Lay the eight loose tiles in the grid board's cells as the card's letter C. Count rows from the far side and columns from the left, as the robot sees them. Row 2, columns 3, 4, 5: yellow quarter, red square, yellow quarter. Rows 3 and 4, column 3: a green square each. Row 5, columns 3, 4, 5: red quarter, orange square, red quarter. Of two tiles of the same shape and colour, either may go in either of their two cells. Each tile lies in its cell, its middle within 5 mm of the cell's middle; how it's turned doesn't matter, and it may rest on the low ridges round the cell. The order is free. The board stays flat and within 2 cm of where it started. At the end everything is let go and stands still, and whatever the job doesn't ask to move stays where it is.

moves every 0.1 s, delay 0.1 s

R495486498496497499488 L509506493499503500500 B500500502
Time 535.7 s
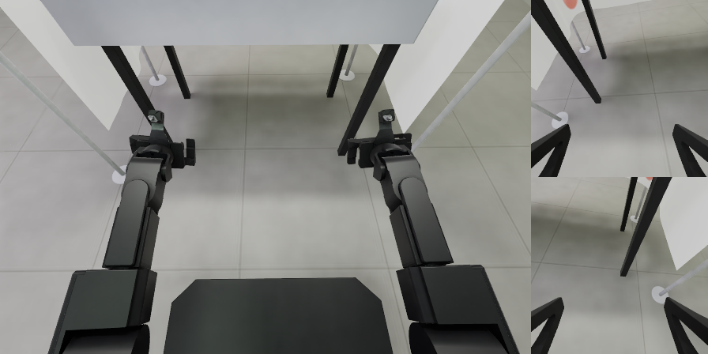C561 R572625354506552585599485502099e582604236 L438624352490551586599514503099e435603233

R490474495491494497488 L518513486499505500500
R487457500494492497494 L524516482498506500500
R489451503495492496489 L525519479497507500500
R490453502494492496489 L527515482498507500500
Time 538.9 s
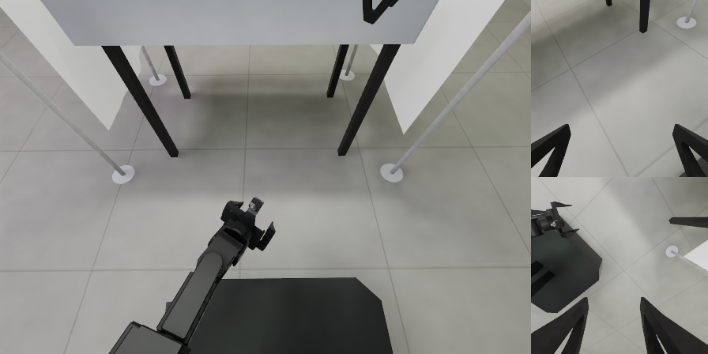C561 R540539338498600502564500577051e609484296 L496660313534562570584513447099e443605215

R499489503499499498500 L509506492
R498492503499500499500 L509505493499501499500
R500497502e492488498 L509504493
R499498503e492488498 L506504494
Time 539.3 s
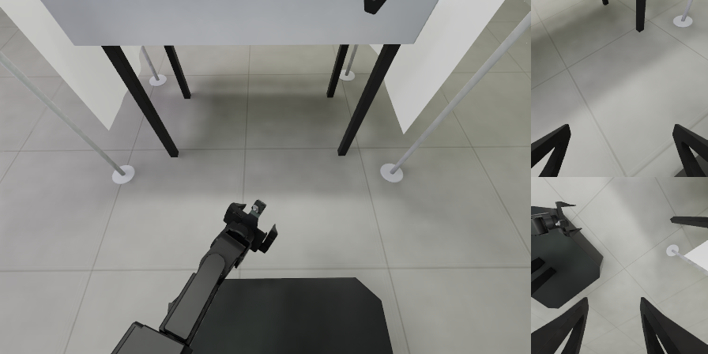C561 R539537338498600500563501578051e606478295 L497661312536563569583513446099e443605215

R501497504 L506504494
R500499503 L505504495
R500500503 L504503495
R500500502 L502501498
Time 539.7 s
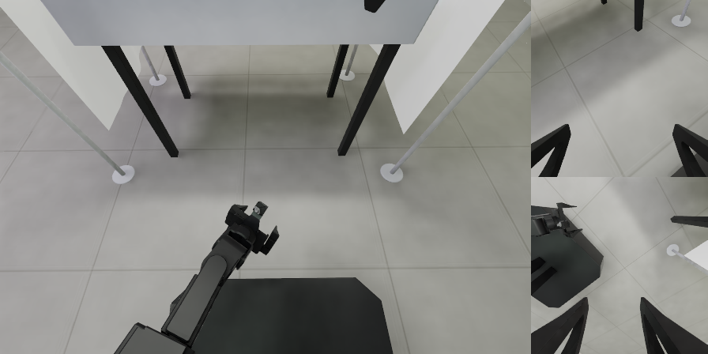C561 R539536338499600500563500578051e605476295 L498662311536563569583512445099e444605215

hold
hold
hold
B505501500
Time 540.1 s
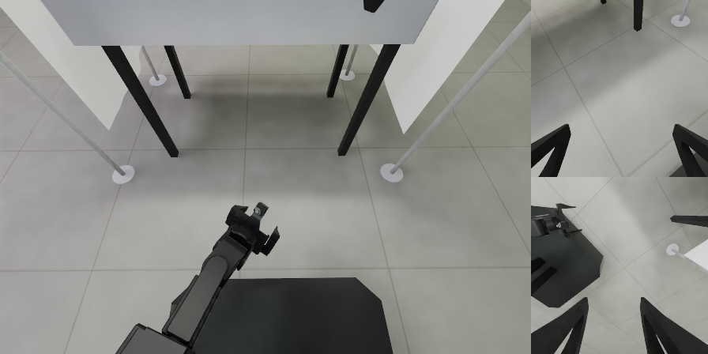C561 R539536338500600500563500577051e605476295 L499662311536563569583512445099e444605215

B510502500
B515503500
B519504500
B520505500
B520505500
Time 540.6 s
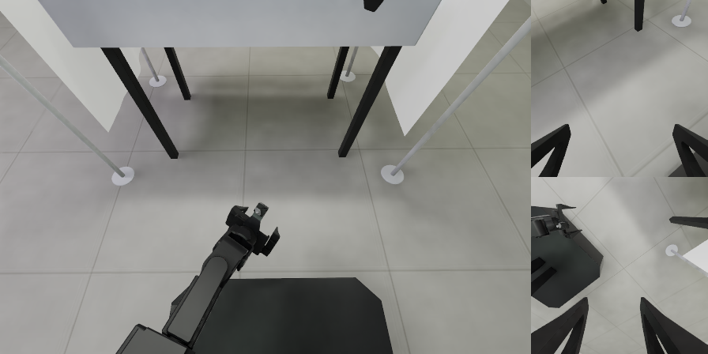C560 R538538337500600500564500577051e604477294 L498664310537563568582512445099e443606214

B520505500
B520505500
B520505500
B520505500
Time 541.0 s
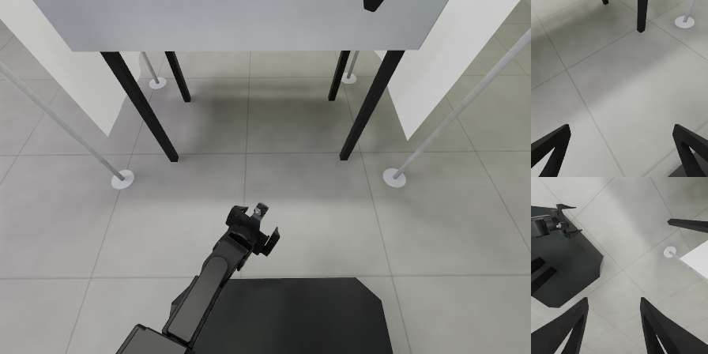C561 R536537336500600500563500577051e602477293 L496664308536563568583512445099e441606213

B520505500
B520505500
B520505500
B520505500
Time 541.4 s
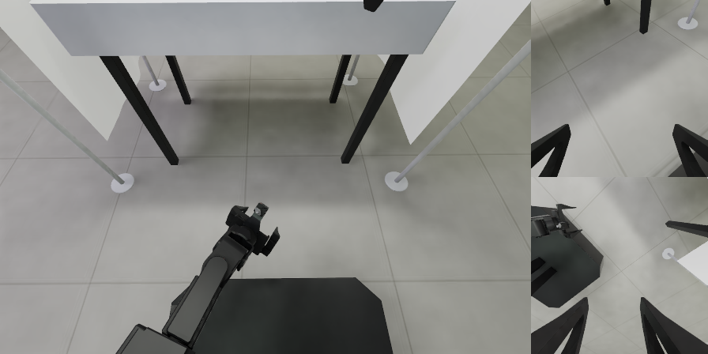C561 R536539337500600500564500577051e602479293 L496665310537563568582512444099e441608214

B520505500
B520505500
B520505500
B521505500
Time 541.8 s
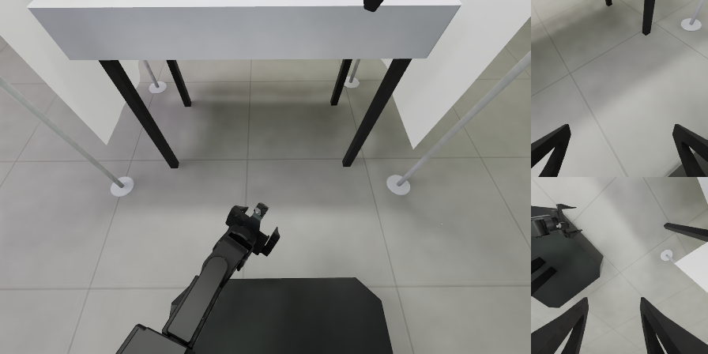C560 R539541338500600500563500578051e605480295 L499667310536563569583512445099e445610215

B521505500
B521505500
B520505500
B520505500
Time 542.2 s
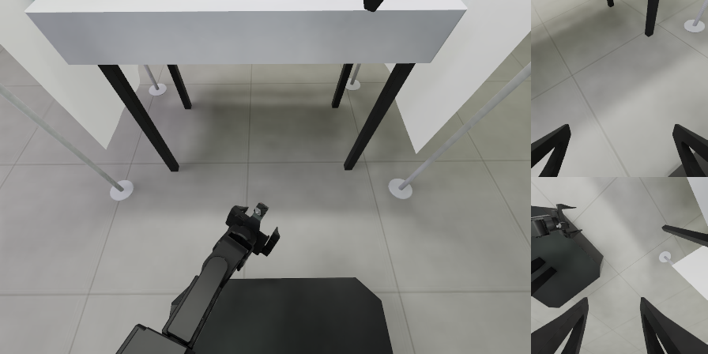C560 R537539340500600500564500577051e603479296 L497665312537563568582512445099e442608217

B520505500
B520505500
B520505500
B520505500
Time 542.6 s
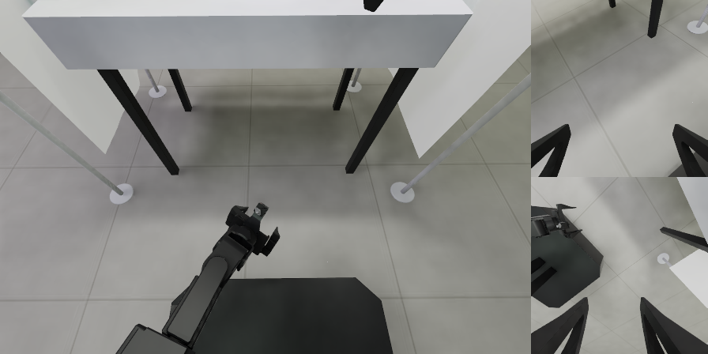C561 R537538340500600500563500577051e602478296 L497664312536563568583512445099e442607216

B520505500
B520505500
B520505500
B520505500
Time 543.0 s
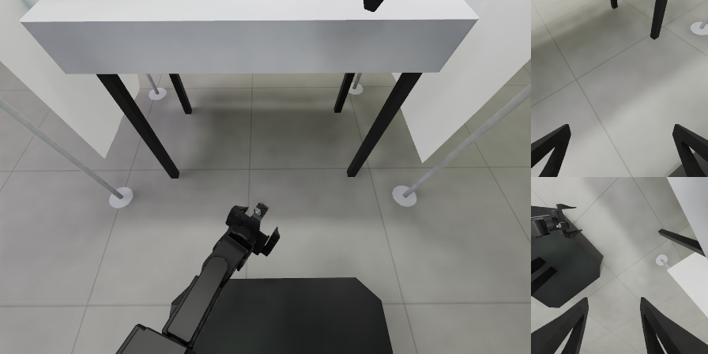C560 R536539338500600500564500577051e601479295 L496666310536563568583512445099e441608215

B520505500
B520505500
B520505500
B520505500
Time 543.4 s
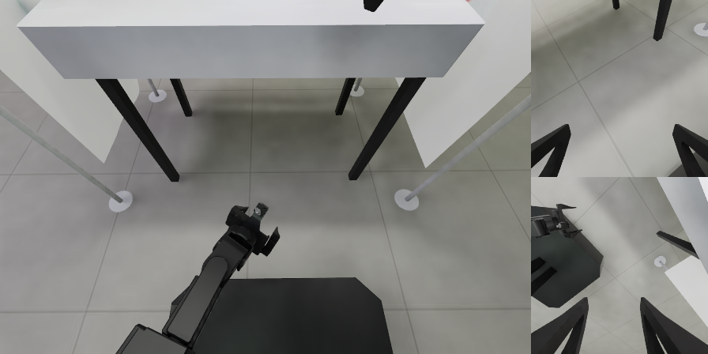C561 R536539335500600500564500577051e601479291 L496666307537563568582512445099e440608212

B520505500
B520505500
B520505500
B521505500
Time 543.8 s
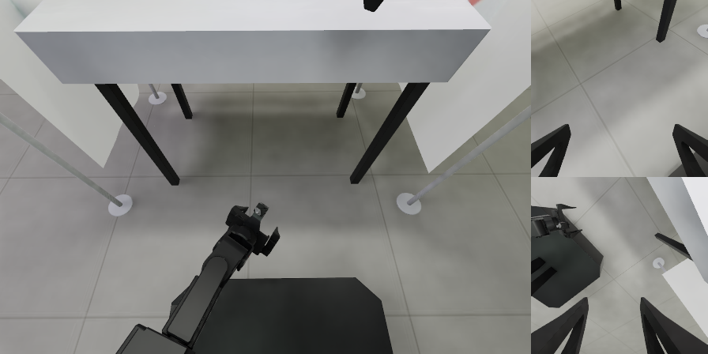C561 R536539336500600500564500577051e601479292 L496665308537563568582512445099e440608213

B521505500
B521505500
B520505500
B520505500
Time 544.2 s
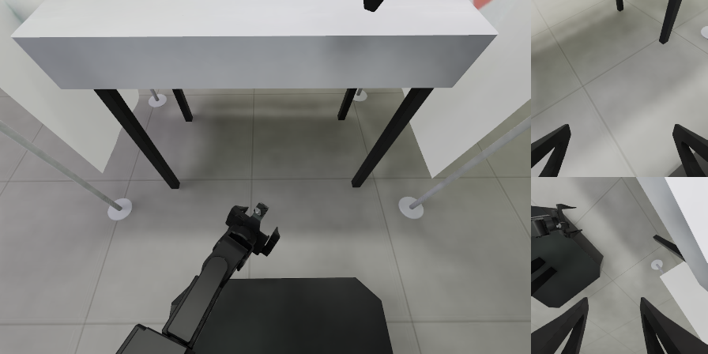C560 R536540337500600500563500578051e602480294 L496666309536563569583512446099e442609213

B520505500
B520505500
B520505500
B520505500
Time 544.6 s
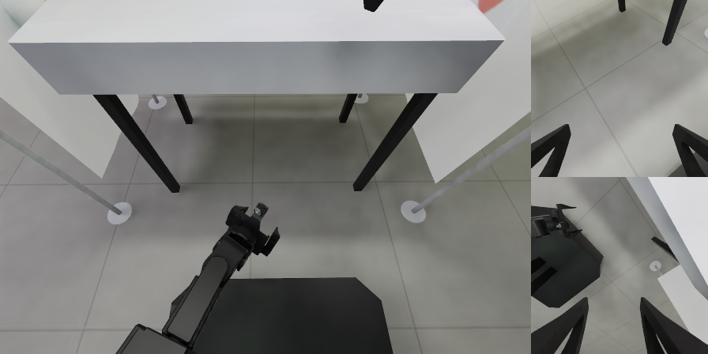C561 R536540336500600500563500578051e602479293 L496666308536563569583512446099e442609212

B520505500
B520505500
B520505500
B520505500
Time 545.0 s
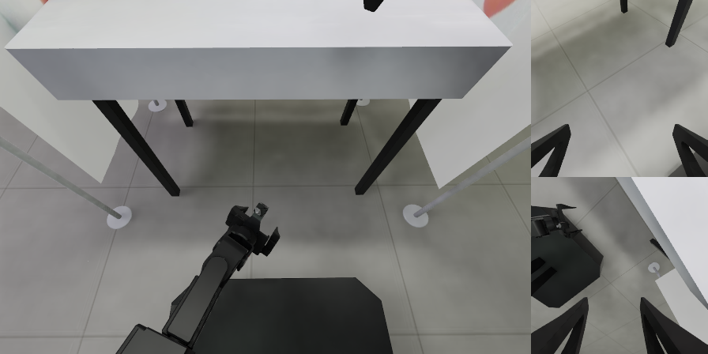C561 R535538334500600500563500577051e601477291 L495664307536563568583512445099e440607211

B520505500
B520504500
B520504500
B520505500
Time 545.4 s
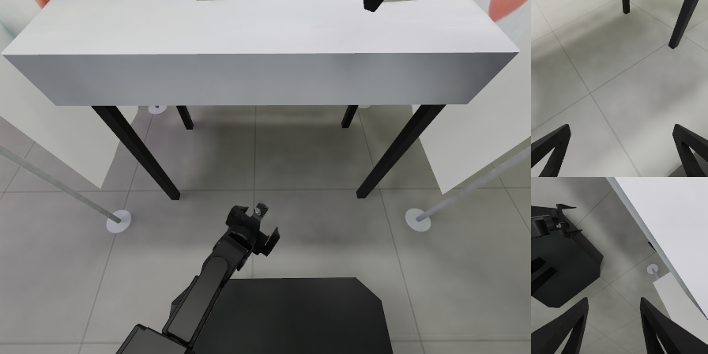C560 R535541337500600500564500577051e601480294 L495667310537563568582512445099e440610214

B520505500
B521505500
B521505500
B521505500
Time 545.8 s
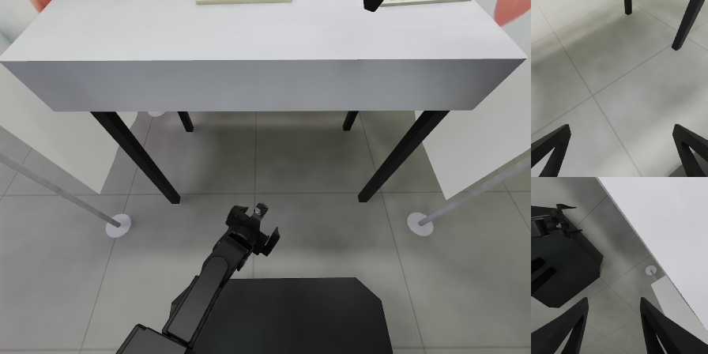C560 R536536339500600500563500578051e602475296 L496662311536563569583512446099e442605215

B520505500
B520505500
B520505500
B520505500
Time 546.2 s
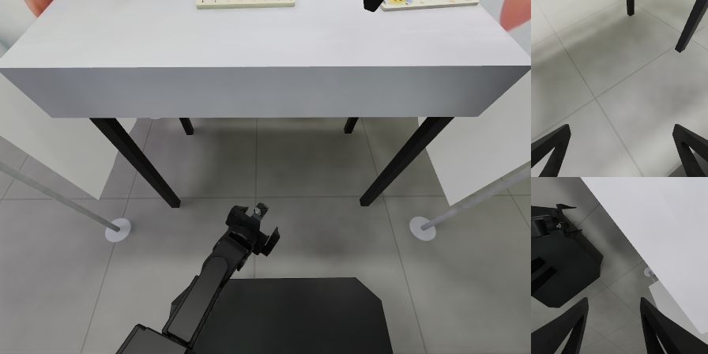C560 R534538338500600500564500577051e600478294 L494665310537563568582512445099e439607215

B520505500
B520505500
B520505500
B520505500
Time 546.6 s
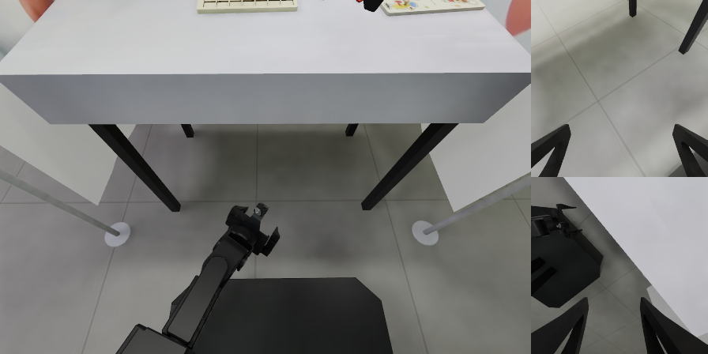C560 R537539338500600500564500577051e602479294 L497666310537563568582512445099e442608215

B520505500
B520505500
B520505500
B520505500
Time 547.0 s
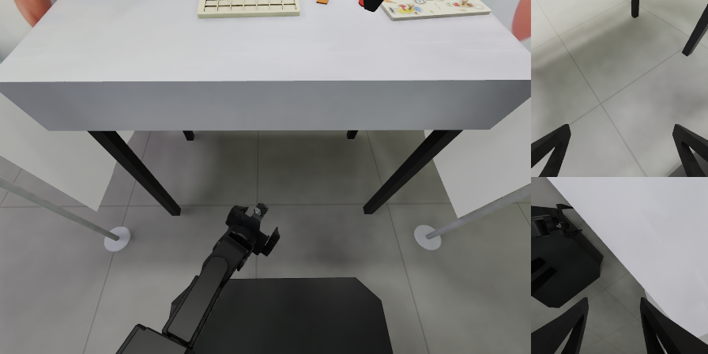C561 R535539338500600500564500577051e601479294 L495665310537563568583512445099e440608215

B520505500
B520505500
B520505500
B521505500
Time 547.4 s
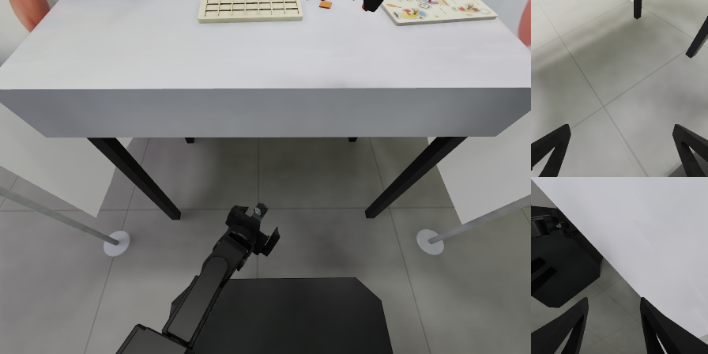C560 R542540341500600500563500577051e608480297 L502667313536563568583512445099e447609217

B521505500
B521505500
B520505500
B520505500
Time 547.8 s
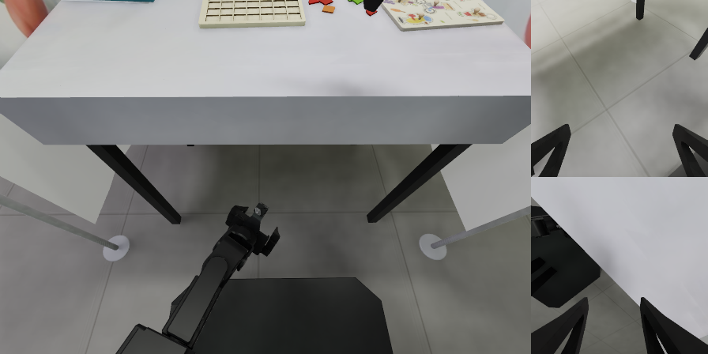C560 R536538338500600500564500576051e601478293 L496664310537563568582512444099e440607216

B520505500
B520505500
B520505500
B520505500
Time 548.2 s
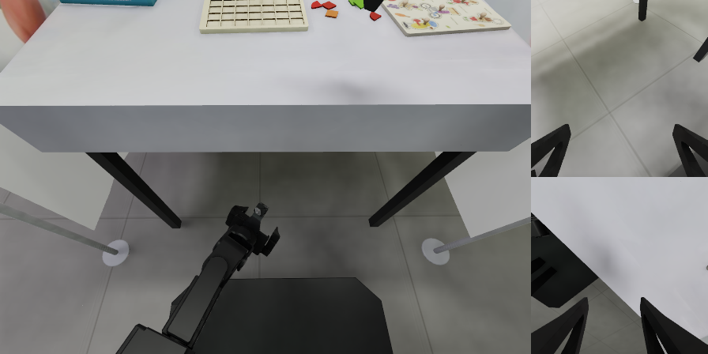C560 R537538338500600500563500577051e603478295 L497664310536563568583512445099e443607214

B520505500
B520505500
B520505500
B520505500
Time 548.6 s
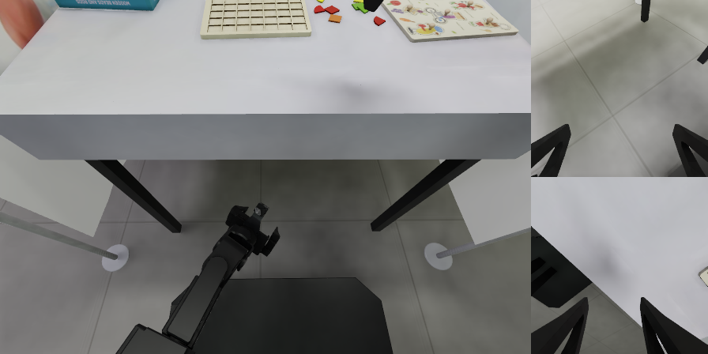C561 R535543335500600500564500577051e600483290 L494669307537563568582512444099e439612212

B520505500
B520505500
B520505500
B520505500
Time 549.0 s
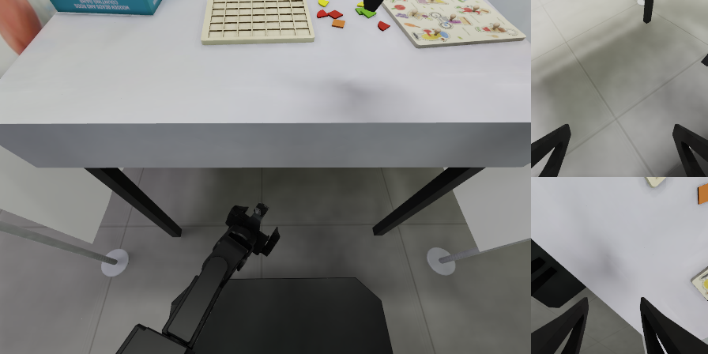C560 R535538339500600500562500578051e602477296 L496664310535563569584512447099e443607214

B520505500
B520505500
B521505500
B521505500
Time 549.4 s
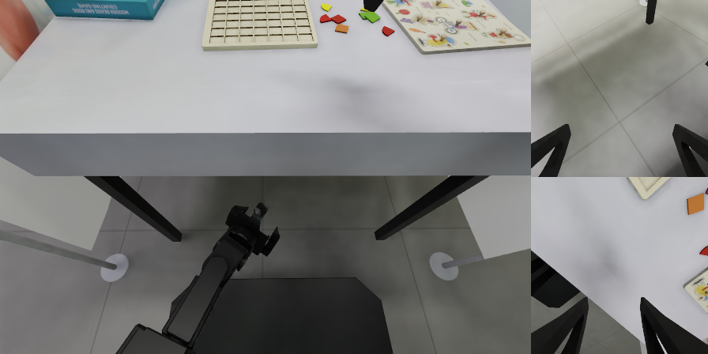C561 R540541337500600500563500578051e605480294 L500667309536563568583512445099e445610214

B520505500
B520505500
B520505500
B520505500
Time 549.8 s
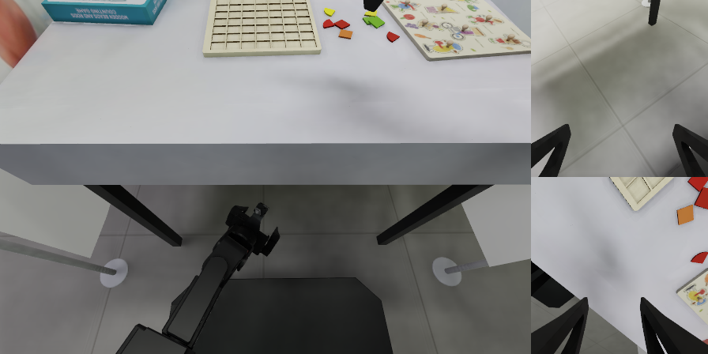C560 R537537339500600500563500577051e602476296 L497663311536563568583512445099e442606215

B520505500
B520505500
B520505500
B520504500
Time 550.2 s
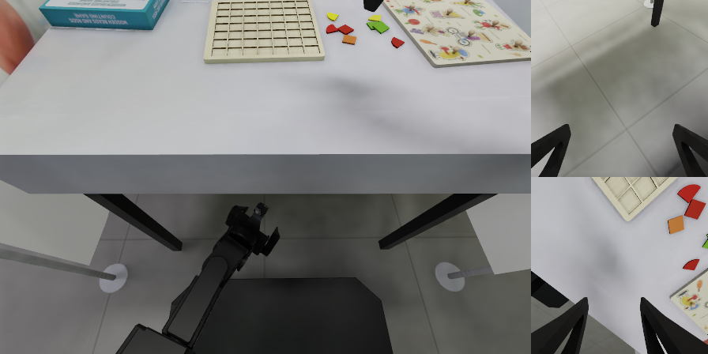C560 R537539337500600500564500577051e602479294 L497666310537563568583512445099e442608214

B520504500
B520505500
B520505500
B520505500
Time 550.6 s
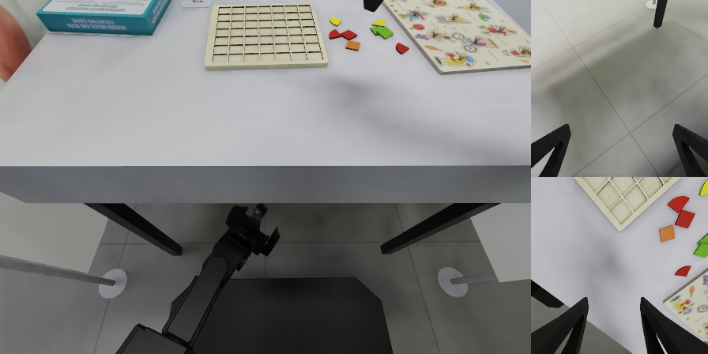C560 R534539337500600500563500577051e599478293 L494665309536563568583512445099e439607213

B521505500
B521505500
B521505500
B520505500
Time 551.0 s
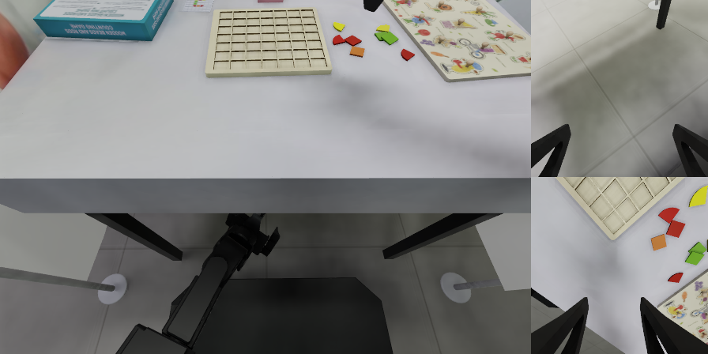C560 R537538340500600500563500577051e603477296 L497664312536563568583512445099e443606216

B520505500
B520505500
B520505500
B515504500
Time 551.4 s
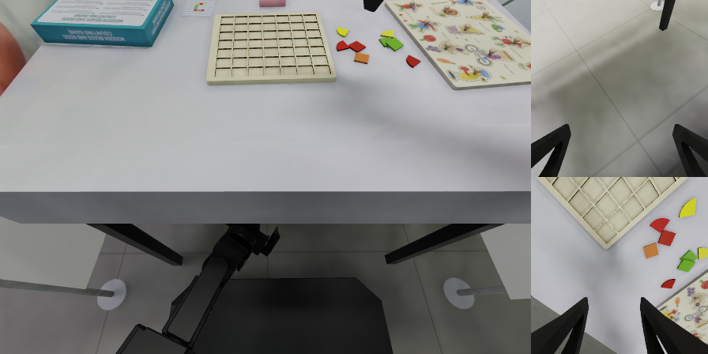C561 R533537338500600500565500576051e598476294 L493663311537563568582512444099e437606216

B510503500
B506502500
hold
hold
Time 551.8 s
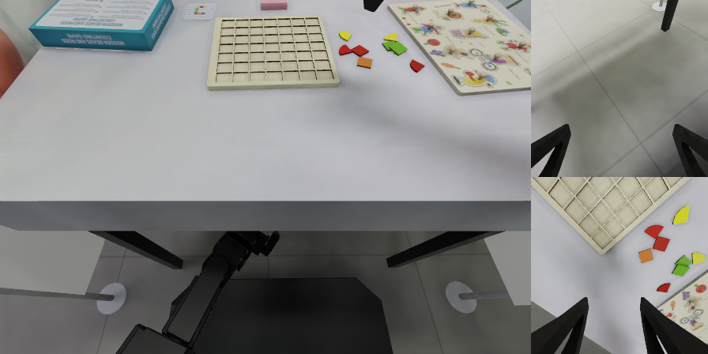C560 R536539336500600500564500577051e601478293 L496665308536563568583512445099e441607213

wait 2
B505504500
B508507500
B512509500
B514511500
B515512500
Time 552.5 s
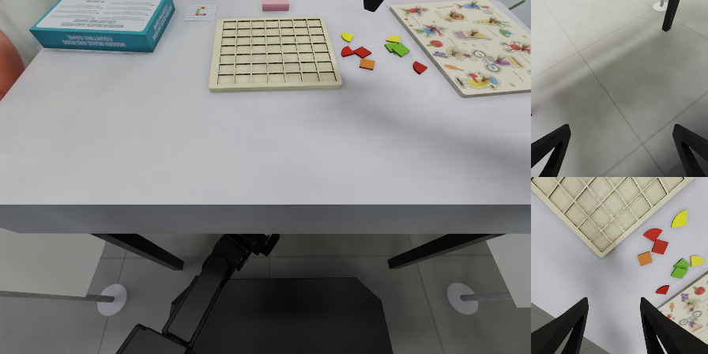C561 R535536338500600500564500577051e601476294 L495662310537563568582512445099e440605215

B515512500
B515512500
B515512500
B511509500
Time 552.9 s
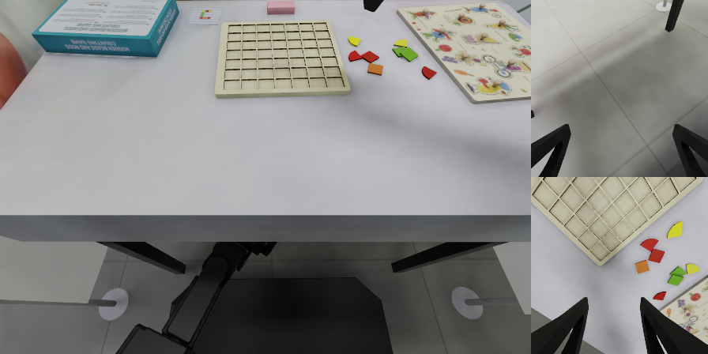C560 R536535338500600500564500577051e602474294 L496661311537563568582512445099e441604215

B508506500
B505503500
hold
hold
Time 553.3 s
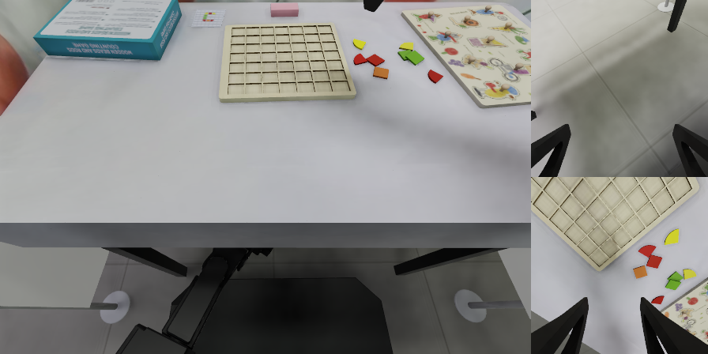C560 R536539336500600500564500577051e602479292 L496665308537563568582512444099e441608213

hold
hold
R513507500500501500482
R525516499499503499482
R534522497499504499491e518501487
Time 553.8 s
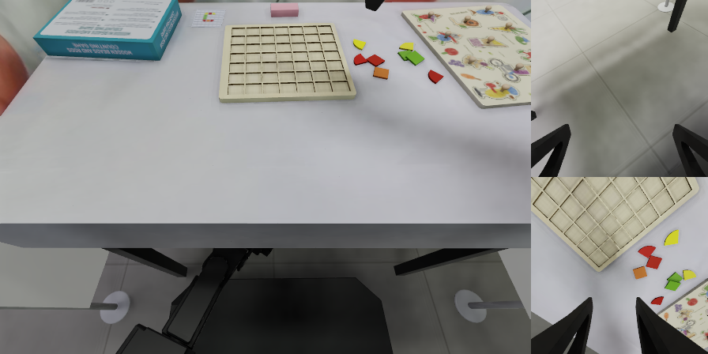C560 R538540336499600501564500576037e602479291 L496665308537563568582512444099e441608213

R536526495499504499500e518499486
R535523492498503498500
R531519493499502500500
R532522494500503500500
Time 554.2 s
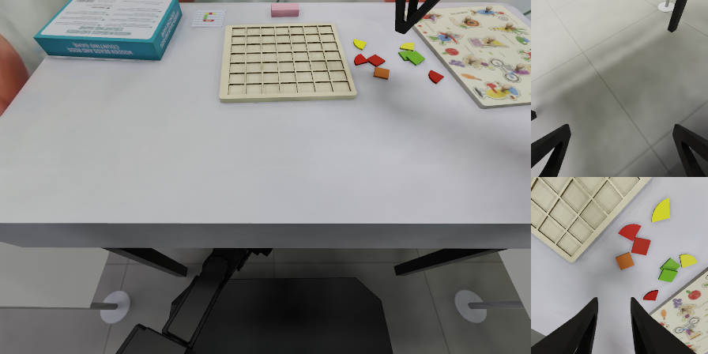C560 R551548336500600500569500572032e609480287 L496665308537563568582512444099e441608213

R533525493499503499500e519509488
R531528491498503499500e517510490
R520519493
R515516493
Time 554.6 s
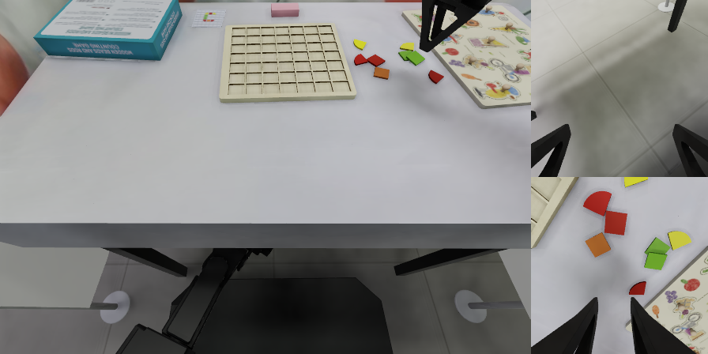C560 R562555336500600501573499568032e616483282 L496665308537563568582512444099e441608213

R514518494499500500500
R518521492
R517519492498501499500
R511514494
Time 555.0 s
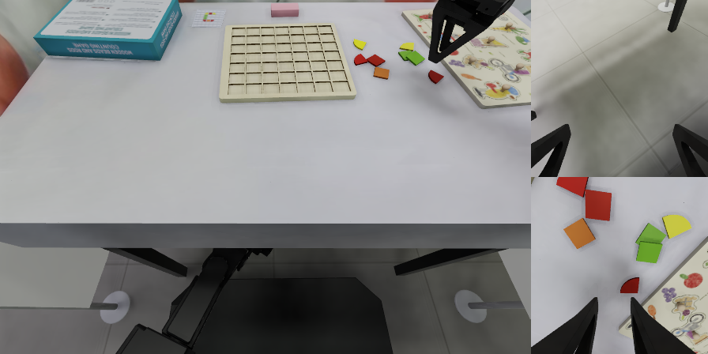C560 R568559336500600501574500567032e619485281 L496665308537563568582512444099e441608213

R508512495499500500500
R509512495e508512497
R509512495498501499500e508512497
R504510497
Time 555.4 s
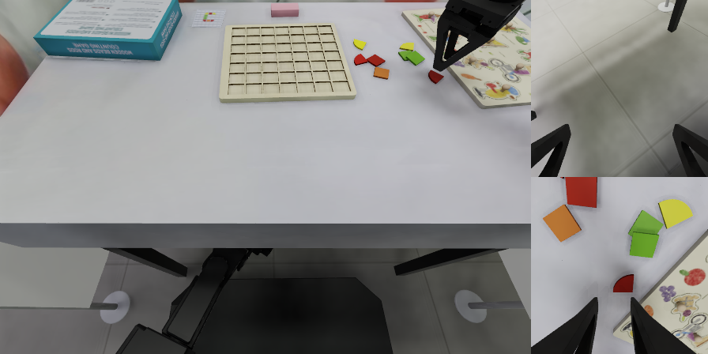C560 R571562335500600500575500567032e621487280 L496665308537563568582512444099e441608213

R500506502
R500506504
R500506503
R500504502
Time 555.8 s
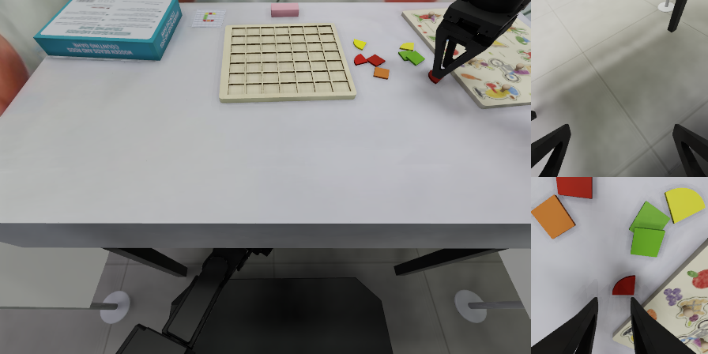C560 R572565335500600499575501566032e622489280 L496665308537563568582512444099e441608213

R500502502
R500502501
R501502501
hold
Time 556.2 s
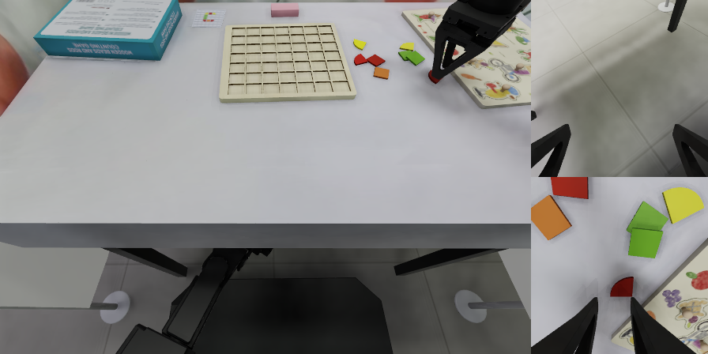C560 R572565335500600499575500566032e622489280 L496665308537563568582512444099e441608213

hold
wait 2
R502501502
R504501504
R505501505501500500500
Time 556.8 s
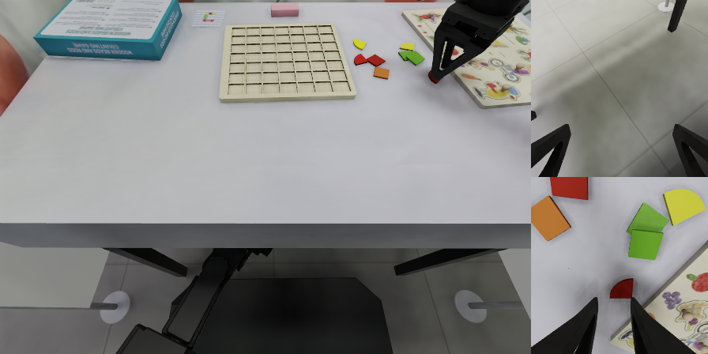C560 R572565335500600499574500567032e622490280 L496665308537563568582512444099e441608213

R504503503
R501505500
R500504499
R501502499
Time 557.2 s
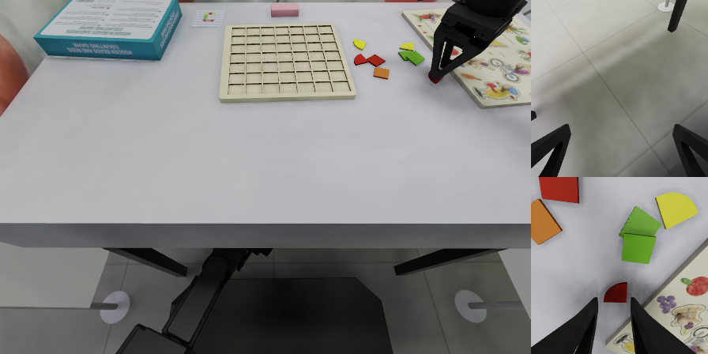C560 R573566337500600500574500567032e622490281 L496665308537563568582512444099e441608213

hold
hold
R501505498
R502509497
R502511496
